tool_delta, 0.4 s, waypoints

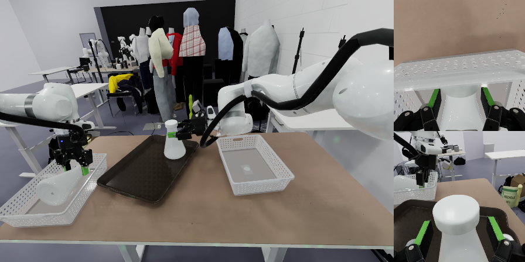R -135 364 679, -99 11 9, 9 1 100, 82. L -505 459 527, -2 96 -26, 100 0 -7, 68. Camera 496, -2 48 88, 100 5 0

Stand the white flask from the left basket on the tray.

R498500478500500499506 L502500506500500500456
